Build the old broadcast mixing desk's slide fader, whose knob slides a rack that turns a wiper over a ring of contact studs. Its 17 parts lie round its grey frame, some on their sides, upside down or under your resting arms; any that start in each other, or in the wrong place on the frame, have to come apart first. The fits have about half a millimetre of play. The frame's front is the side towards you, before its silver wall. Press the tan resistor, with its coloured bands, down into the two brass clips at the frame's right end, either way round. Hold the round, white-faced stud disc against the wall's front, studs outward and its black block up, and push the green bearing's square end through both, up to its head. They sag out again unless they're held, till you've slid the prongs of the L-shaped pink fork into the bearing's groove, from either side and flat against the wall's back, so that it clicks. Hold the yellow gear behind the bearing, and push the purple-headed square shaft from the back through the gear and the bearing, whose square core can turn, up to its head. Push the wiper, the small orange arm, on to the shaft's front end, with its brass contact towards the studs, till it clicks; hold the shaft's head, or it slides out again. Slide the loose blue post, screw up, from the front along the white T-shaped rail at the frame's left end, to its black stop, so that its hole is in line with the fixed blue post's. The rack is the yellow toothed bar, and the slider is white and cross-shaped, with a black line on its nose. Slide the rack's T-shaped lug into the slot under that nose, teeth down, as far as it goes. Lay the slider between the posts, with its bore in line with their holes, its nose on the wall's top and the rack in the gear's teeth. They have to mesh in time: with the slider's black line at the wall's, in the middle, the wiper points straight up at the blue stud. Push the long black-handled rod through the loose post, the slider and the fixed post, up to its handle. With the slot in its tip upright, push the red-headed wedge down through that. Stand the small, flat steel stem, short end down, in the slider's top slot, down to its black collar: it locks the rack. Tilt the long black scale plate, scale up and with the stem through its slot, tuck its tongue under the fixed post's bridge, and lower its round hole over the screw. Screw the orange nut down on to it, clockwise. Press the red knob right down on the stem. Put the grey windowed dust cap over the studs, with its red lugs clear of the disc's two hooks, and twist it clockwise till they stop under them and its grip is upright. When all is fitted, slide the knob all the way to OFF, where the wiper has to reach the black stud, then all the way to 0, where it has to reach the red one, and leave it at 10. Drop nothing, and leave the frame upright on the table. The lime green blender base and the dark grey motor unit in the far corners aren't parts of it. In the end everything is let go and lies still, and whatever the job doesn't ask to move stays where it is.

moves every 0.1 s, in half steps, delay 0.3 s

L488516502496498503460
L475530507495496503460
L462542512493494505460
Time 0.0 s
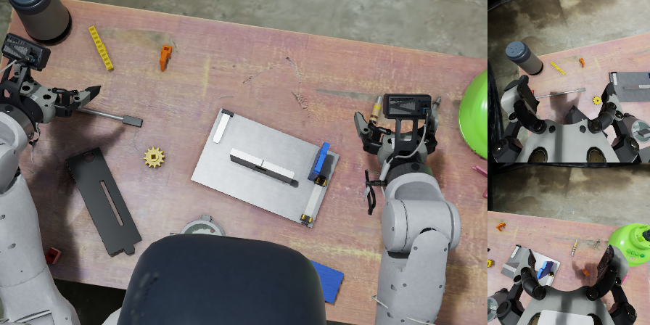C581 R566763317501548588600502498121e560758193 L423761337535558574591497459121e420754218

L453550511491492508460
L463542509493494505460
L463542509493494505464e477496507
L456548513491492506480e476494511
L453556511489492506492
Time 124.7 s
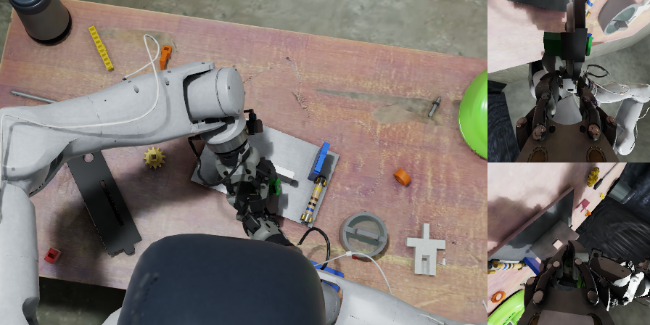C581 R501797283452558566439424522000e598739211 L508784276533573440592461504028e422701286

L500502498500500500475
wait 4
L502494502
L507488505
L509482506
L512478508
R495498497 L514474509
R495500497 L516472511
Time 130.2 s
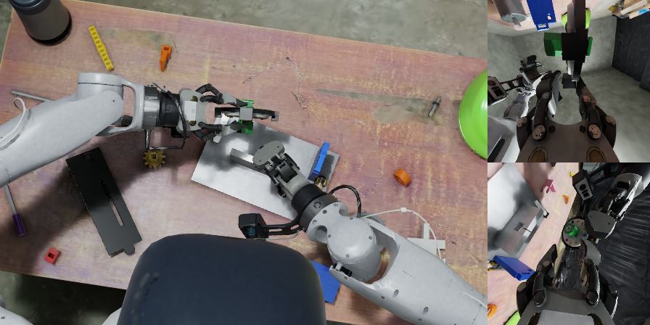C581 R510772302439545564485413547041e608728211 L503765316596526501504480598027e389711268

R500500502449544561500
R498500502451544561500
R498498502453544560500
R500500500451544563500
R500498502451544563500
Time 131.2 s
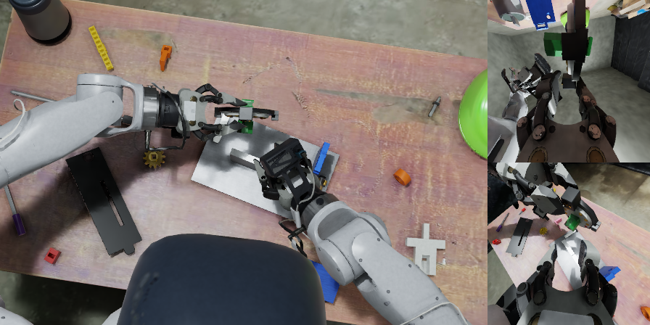C581 R509776299447543573584527546041e596742197 L503765316597526501504480598027e388711268

R500500500470526536500
R500498502482516524500
R492506512492508512500
R488512521
R486512521
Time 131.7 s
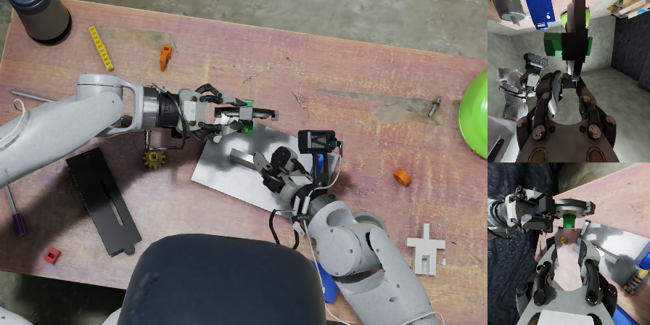C581 R508776298450545574574566509041e586749190 L503765316597526501504480598027e388711268

R487506519
R489504514
R492504512
R492504512
R492504512
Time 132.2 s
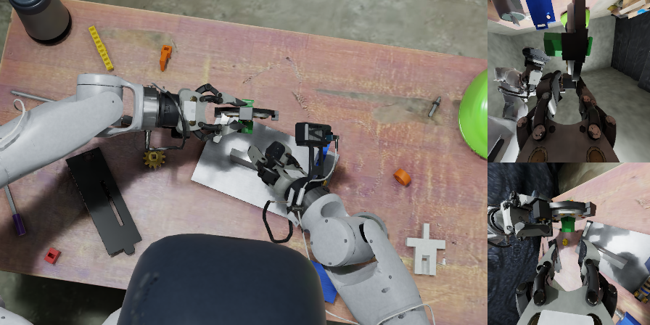C581 R505778302450546574572569506041e582751192 L503765316597526501504480598027e388711268

R493504514
R494504511
R497500507
hold
hold
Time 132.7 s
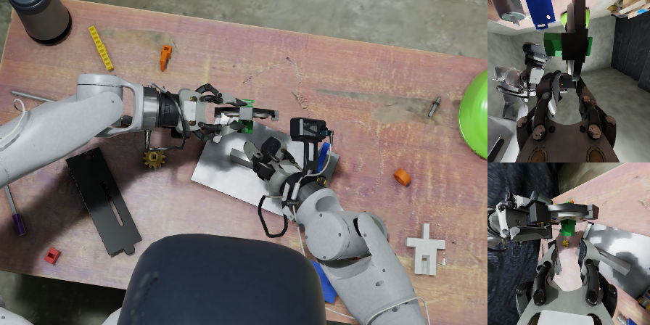C581 R503780304450546574572569506041e580752195 L503765316597526501504480598027e388711268

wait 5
R492508510
R487514517
R488510513
R490506512
R490508512
R490508512
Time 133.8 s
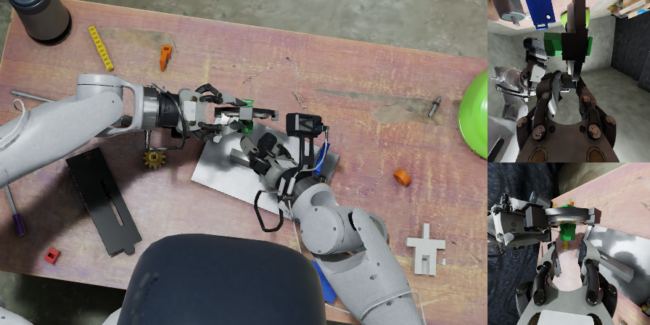C581 R501781306450545574572569506041e578753197 L503765316597526501504480598027e388711268

R493506507
R493504507
R491506508
R492506510
R493504507
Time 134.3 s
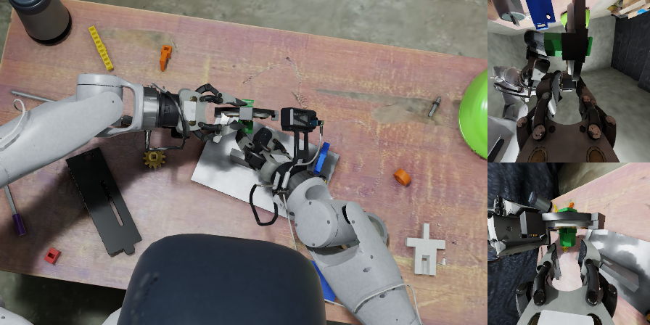C581 R499783309450545574572569506041e576754199 L503765316597526501504480598027e388711268

R496502503
hold
R500500500500500498460
R500500500500500498460
R500500500500500500471
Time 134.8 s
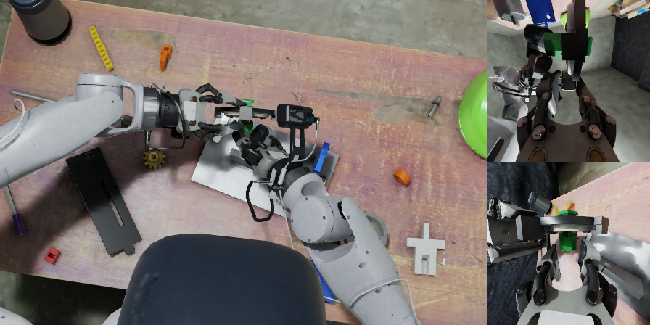C581 R498784311450545574572569506041e575755201 L503765316597526501504480598027e388711268

R500500500500500500472
R500500498500500500472
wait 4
R500500500496498501490
R500500500494496499490
R502498500495496497490
R502498502495496497490
R503498504496496499490
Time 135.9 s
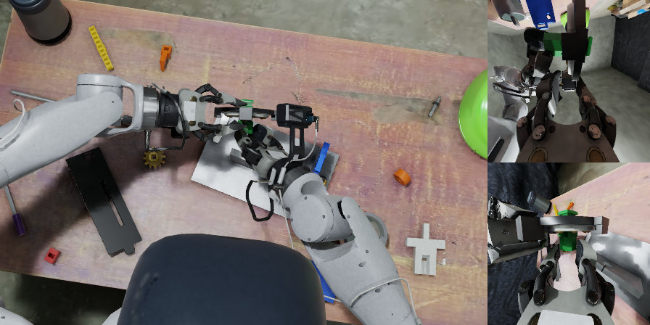C581 R498784310450547572573569506030e575754202 L503765316597526502504480598027e388711268

R503498505
R501498506
R502498508
R501498506
hold
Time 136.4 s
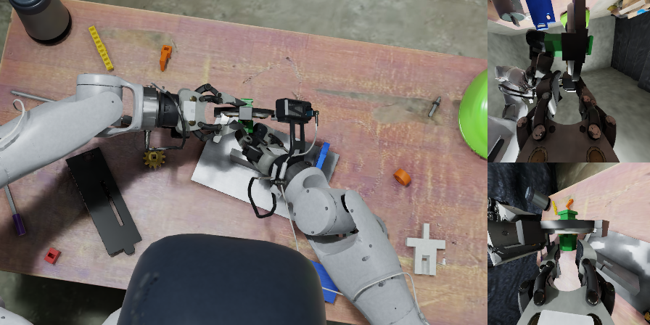C581 R498784311449550570573568506030e576754204 L503765316597526502504480598027e388711268

hold
hold
L500500500500500500514
L500500500500500500508
L500500500500500500506
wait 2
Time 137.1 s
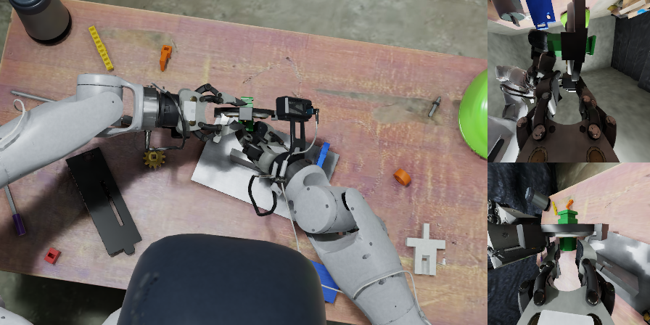C581 R498784311449550570573568506030e576754204 L504765316597526501504480598031e388711268

hold
L484498501
L472494501
L478496500
L482496500
L481496498
L478498500
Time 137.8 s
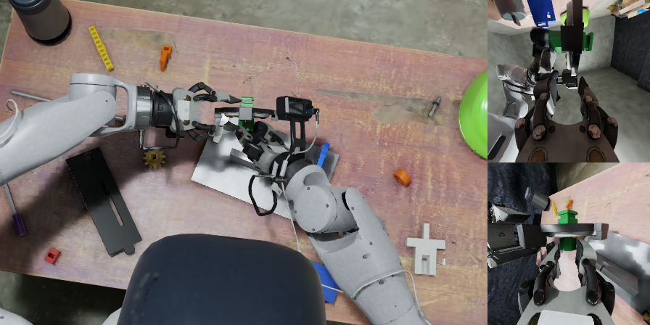C581 R498784311449550570573568505030e576754204 L500764316597526502503480598035e386710267

L484498499
L488498500
L487498498
L485498499
L485498499
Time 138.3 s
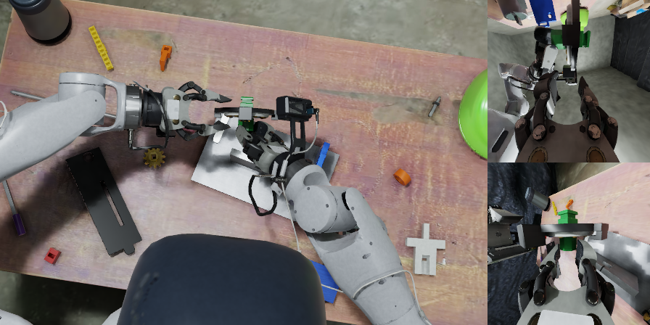C581 R498784311449550570573568506030e576754204 L496763316597526502504480598035e384708265

L490498500
L496500499
hold
hold
hold
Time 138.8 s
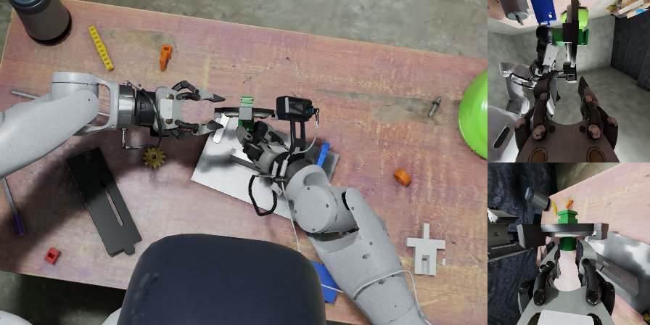C581 R498784311449550570573568506030e576754203 L494762316597526502504480598035e383707265

hold
R500502480496504501490 L492512502505508507492
R500504461494510501490 L489520504513514512492
R500510437492514502490 L488522511517514513495
R499512425488516502490 L487524509517516513500
R496512429489514504490 L489520508513514512500
R495518432491514504490 L491520508513514512500
R496528427490514502490 L491520508513514512500
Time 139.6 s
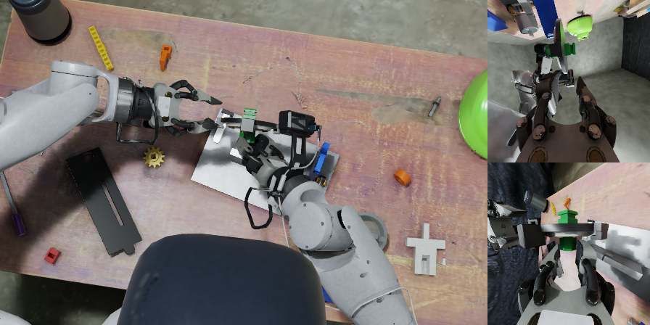C581 R499784302456552573572569494030e575754195 L491767316594535494517471594027e385706267

R492532420489514504490 L489520508513514512500
R493524446491510504490e476492440 L493512505510510508500
R494540460492506502490e472494452 L493514505510510508500
R499556465494508501490 L491520506512512510500
R499576455492508502490 L489520508513514512500
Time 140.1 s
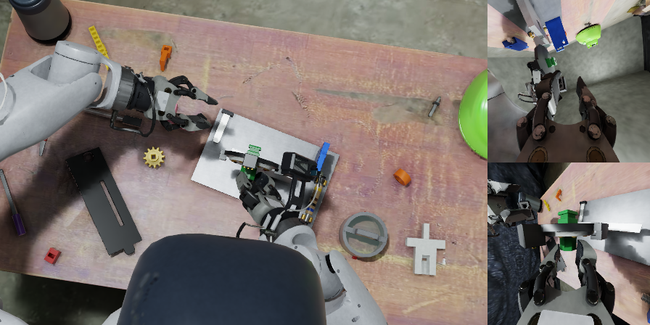C581 R499788288463556574569570482030e572753180 L488772318589544488530464588027e388705271

R498554468494506501490 L495512505508510509500
R499554472494506501490 L493516507510510510500
R499562476496506501490 L487526507517516513500
R499562472494504499490 L489520508514514511500
R498546478 L489520508515516513500
